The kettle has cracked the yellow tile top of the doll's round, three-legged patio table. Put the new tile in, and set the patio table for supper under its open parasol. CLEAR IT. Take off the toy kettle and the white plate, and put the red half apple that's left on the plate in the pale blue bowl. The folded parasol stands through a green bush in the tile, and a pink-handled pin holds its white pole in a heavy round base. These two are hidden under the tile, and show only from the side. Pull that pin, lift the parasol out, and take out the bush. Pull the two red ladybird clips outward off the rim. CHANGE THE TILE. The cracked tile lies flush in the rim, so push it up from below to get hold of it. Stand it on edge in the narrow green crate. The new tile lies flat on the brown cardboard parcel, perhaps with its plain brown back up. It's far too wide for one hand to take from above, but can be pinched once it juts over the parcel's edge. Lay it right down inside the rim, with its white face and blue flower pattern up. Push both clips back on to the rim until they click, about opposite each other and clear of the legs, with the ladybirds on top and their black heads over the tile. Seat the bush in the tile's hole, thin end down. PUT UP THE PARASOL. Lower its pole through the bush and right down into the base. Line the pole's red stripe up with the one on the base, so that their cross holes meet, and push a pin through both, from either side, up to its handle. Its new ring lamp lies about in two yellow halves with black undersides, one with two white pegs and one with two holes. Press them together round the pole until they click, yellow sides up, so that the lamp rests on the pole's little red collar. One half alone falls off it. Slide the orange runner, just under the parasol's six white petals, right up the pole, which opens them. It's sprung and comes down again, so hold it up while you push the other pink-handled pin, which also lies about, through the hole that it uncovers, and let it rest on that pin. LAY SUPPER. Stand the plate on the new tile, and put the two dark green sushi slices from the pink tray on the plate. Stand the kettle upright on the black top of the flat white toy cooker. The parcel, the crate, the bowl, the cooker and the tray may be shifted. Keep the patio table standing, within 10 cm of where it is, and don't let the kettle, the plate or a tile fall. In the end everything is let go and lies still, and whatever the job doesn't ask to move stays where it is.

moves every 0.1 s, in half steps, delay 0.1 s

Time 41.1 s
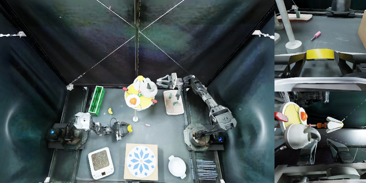C563 R536719378401508492492400500034 L494803321596524516484500599054

L506496499
L506492499
L505488496
L506490499
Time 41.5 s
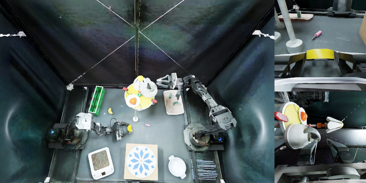C563 R536719378401508492492400500034 L494803321596524517483501599054

L506490499
L506490499
L506490499
L506488499
L504490498
L504492498
L506488499
L506488499
L507488497
L504492498
L506488499
L504490498
L506488499
L506490499
L506490499
L504490498
L506490499
L503492499
L504492498
L505490496
L506490499
R501506503 L504490498
R498512503498500499500 L504490498
R498512503 L504490498
R492512504 L504490498
R489510505 L504490498
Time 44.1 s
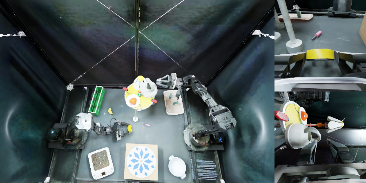C563 R536720378401508492492400499034 L494803321596524517483501598054

R489510505 L504490498
R488504504 L504490498
R485500504 L504490498
R484500506 L506490499
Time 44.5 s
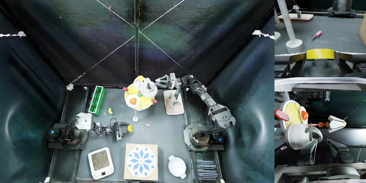C563 R534722379401508492492400500034 L494803321596524517483501598054

R485500504500502500500 L504490498
R485498504 L504490498
R485498504 L504490498
R483498503 L506490499
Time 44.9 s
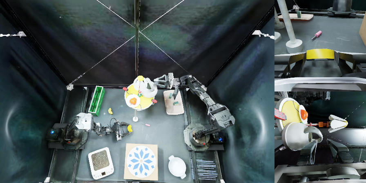C563 R532722380401509493491400500034 L494803321596524517483501598054

R482498502 L504490498
R483496501 L506490499
R484498502 L504490498
R484498502 L504490498
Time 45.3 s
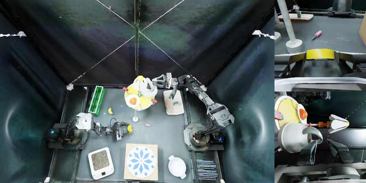C563 R529722380401509493491400500034 L494803321596524517483501598054

R486500500 L503490499
R483500501 L504490501
R483500501 L504492498
R484498499 L506490499
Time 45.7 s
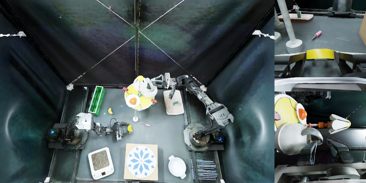C563 R526722380401509493491400500034 L494803321596524517483501598054

R484498499 L504490498
R484498499 L504490498
R486500500 L504490498
R486500500 L506492499
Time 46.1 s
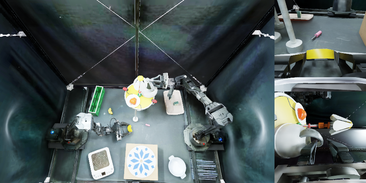C563 R524723380401509493491400500034 L494803321596524517483501598054

R488498499 L506494502
R491496499 L506498502501502496490
R496498499 L506500502502502494490
L506502502502502494490
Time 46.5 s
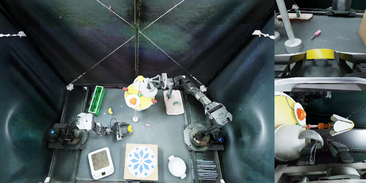C563 R522723380401509493491400500034 L494804321596524516484501599054

L504506505
L504500505
L504502505
R500500500 L500500500500500500490
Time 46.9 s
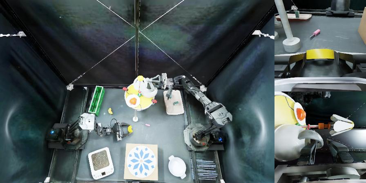C563 R522723380401509493491400500034 L494806320596522515484500599054

L500500500
L500498500
L500494500
L499492502
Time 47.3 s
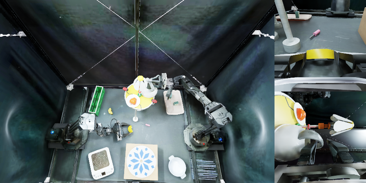C563 R522723380401509493491400500034 L495806320596522515484500599054

L497492501
L497490501
L497490501
L497490501
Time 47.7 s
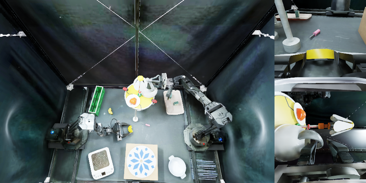C563 R522723380401509493491400500034 L495806320596522515484500599054

L499490502
L497490501
R499500502500500500466 L497490501499500497514
R500500500500500500466 L497490501499500497514
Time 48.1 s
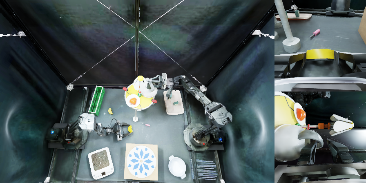C563 R522723380401508493491400500027 L495806320596523515484500599054

R500500500500500500481 L497492501499500497511
R500500500500500500487 L497492501
R500500500500500500487 L497492501
R502500501500500500487 L497492501
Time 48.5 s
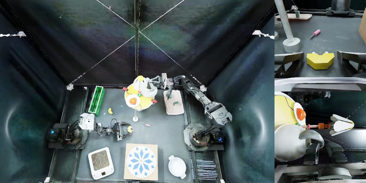C563 R522723380401509493491400500015 L495805321596522515484500599066

L497492501
L498492499
L498492499
L497492501
L497492501
L496490499
L496488499
R503486499502502501490 L483482496
R504476498 L477474494
R507462497 L467460495
R512454496504502501490 L461450493
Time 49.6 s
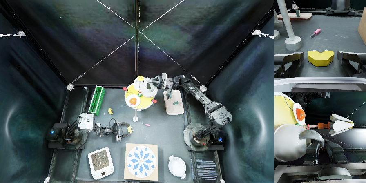C563 R522722380401508493491400501014 L492805320596523516484500599066

R528450480 L466448516501498496500
R538452465503504499490 L473454533501494496500
R538462443500500500490 L491464561502490494500
R529476428498496499490 L504470577500488493500
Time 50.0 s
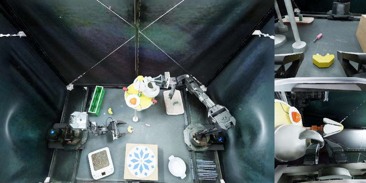C563 R525713375401508493492400500014 L487798323596522517483500598066

R522488428 L510472579500490493500
R505494427498494499490 L516474580501490491500
R490500421498490499490 L517478583503490492500
R480506417498488499490 L516480588503490492500
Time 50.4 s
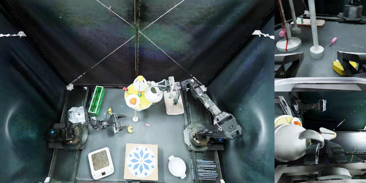C563 R528709364401508491492400500014 L488796336595520523476501597066

R485508440498490499490 L511486563501492496500
R475512443498490499490 L505488561501494496500
R467516437498490499490 L507486562502496494500
R459520425498486499490 L504482577503492492500
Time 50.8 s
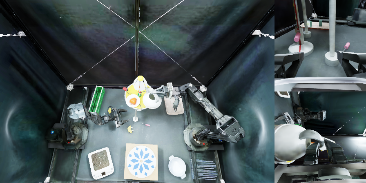C563 R525710353402508484492400499014 L490794347594518527472501596066

R470514444500490500490 L502486562503494495500
R468520450498490499490 L502486544502496497500
R462524448498490499490 L500488536
R451530436498488499490 L499488538501498496500
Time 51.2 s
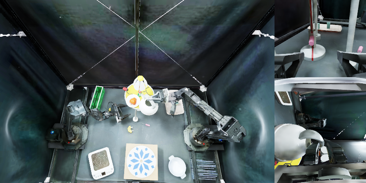C563 R519711342403508478492400499014 L490794357594517531469500595066

R460530452497490498490 L498486535502496494500
R459532453498492496490 L501486524503498495500
R454536453499492497490 L502488511
R448538441499490497490 L501488510
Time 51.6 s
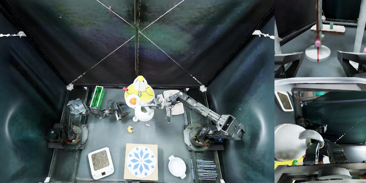C563 R511714333404508472492400498014 L490793361593516532468500595066

R461532455497492498490 L501488510
R459528456498494499490 L502488508
R451532455500496500490 L502488508
R441534444500494500490 L502486508
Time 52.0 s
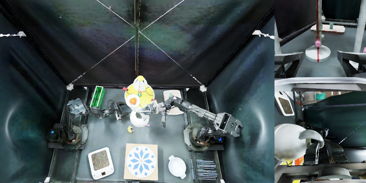C563 R504718325406508468492400498014 L490793361594516532468500595066

R459524456 L502488508
R459522461 L502488508
R452526461502498501490 L502488508
R442534447 L502488508
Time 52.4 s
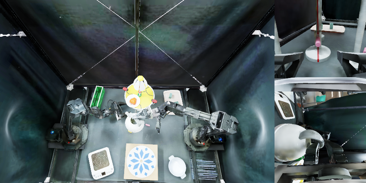C563 R496723317407508465492400498014 L490793361594516532468500595066

R457524457 L502488508
R456524461500498500490 L500490507
R452528461 L501490506
R444532451 L501490506
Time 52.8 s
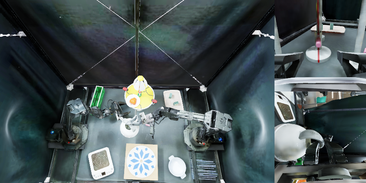C563 R487728310407508464492400498014 L490793361594516532468500595066

R458526458 L501490506
R458524458 L502490504
R451526458 L502492504
R444530451 L502490504
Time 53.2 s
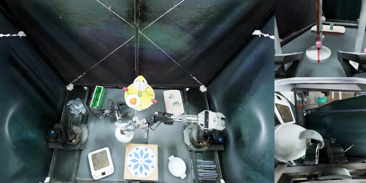C563 R479734303407508464492400498014 L490793361594516532468500595066

R460522459 L501490506
R460520459 L501490506
R452524456 L501490506
R446528447 L501492506
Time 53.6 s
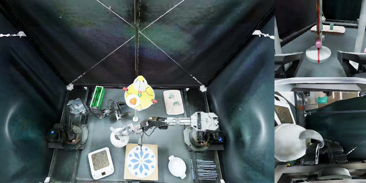C563 R471739297407508464492400498014 L490793361594516532468500595066

R461522457 L501490506
R462518456 L502490504
R455520456502502504490 L501490506
R447528446 L501492506
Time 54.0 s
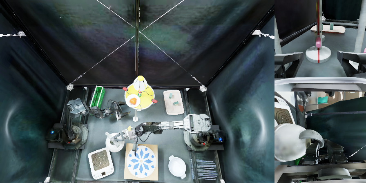C563 R462745290407509465492400497014 L490793361594516532468500595066

R464516452 L501490506
R463514454 L501490506
R458516455501502503490 L501490506
R450526445 L501492506
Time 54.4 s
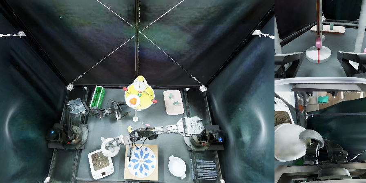C563 R455750283406509466492400497014 L490793361594516532468500595066

R466512453 L501490506
R467512452 L501490506
R462516453502500504490 L502490504
R459518449 L502490504
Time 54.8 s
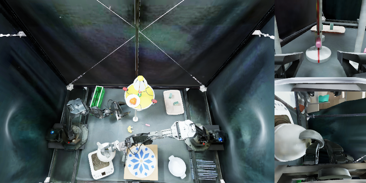C563 R447756275406509467491400498014 L490793361594516532468500595066

R469508456 L501492506
R476504460 L501492506
R479504470502500504490 L501492506
R483502475 L501490506
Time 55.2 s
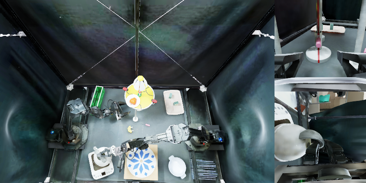C563 R441762269406509467491400497014 L490793361594515532468500595066

R488498475 L501492506
R492492476 L501492506
R493490478 L501492506
R494488479 L501492506
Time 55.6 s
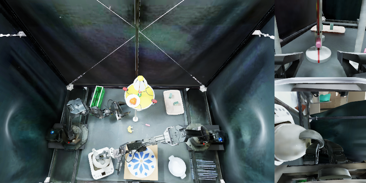C563 R439765266406510468491400497014 L490793361594515532468500595066

R497490483 L501492506
R497490486501500506490 L499492504
R499488487 L501492503
R500482486501498506490 L500496500
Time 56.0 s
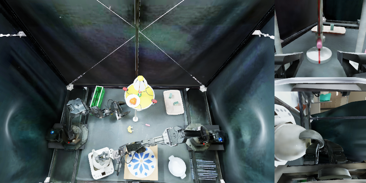C563 R438768265406510469491400497014 L490793362594515532468500595066

R501478488501498506490 L501494498
R501476491501498506490 L500494500
R502474489501498506490 L502494501
R502474489501498506490 L500494500
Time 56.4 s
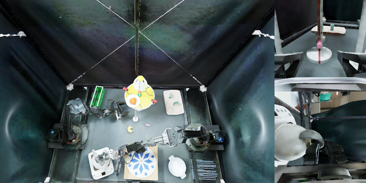C563 R438769265405510469491400498014 L490792362594515532468500595066

R502476489501498506490 L500496500
R502476489503496507490
R503476488503496507490 L502494501
R502476489503498507490 L500496500
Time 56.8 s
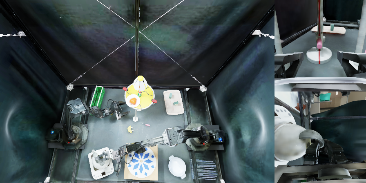C563 R438768265405509469491400498014 L490792362594515532468500595066

R501474491
R502478489 L500496500
R503478488 L502494501
R501474491501496506490
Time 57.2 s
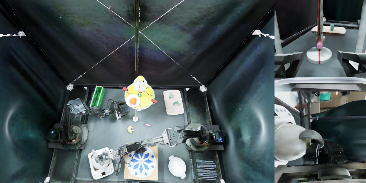C563 R438768265405509469491400498014 L490792362594515532468500595066

R502476489
R502476489
R503474492 L500496500
R503476492
